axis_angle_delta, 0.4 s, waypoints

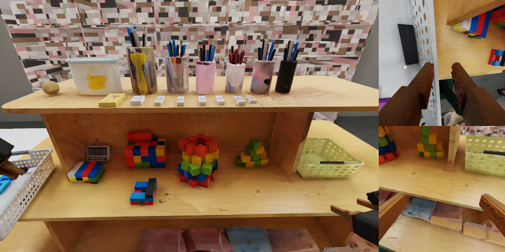R 437 -376 110, 85 24 -47, 26 -96 0, 72. L 530 524 119, 25 -46 -85, 14 -86 50, 17. Base. Camera 132 -3 482, 89 3 -46, 2 -100 -1

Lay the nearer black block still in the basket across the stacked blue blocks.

right position: 0.0 0.0 0.0; rotation: -0.32 -0.86 -0.40 0.1
left position: 1.7 3.4 -5.6; rotation: -0.81 -0.15 0.57 4.7; gripper: 1.6
base: 0.0 0.0 0.1
